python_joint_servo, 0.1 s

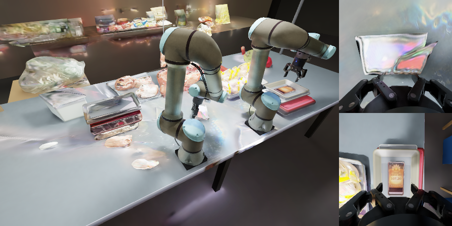R joints 0 -100 117 -107 -90 -177, 132 -683 215, 0 1 -100, -100 5 0, 88. L joints 28 -83 138 -140 -81 -120, 322 59 9, 10 16 -98, -86 52 0, 88. Camera -483 666 813, 70 -35 -63, -45 -89 0
right.servo_j([-0.005, -1.745, 2.045, -1.870, -1.570, -3.087])
right.gripper.move(0.088)
left.servo_j([0.492, -1.442, 2.407, -2.450, -1.410, -2.102])
left.gripper.move(0.088)

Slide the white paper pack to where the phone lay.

left.servo_j([0.456, -1.434, 2.395, -2.442, -1.414, -2.139])
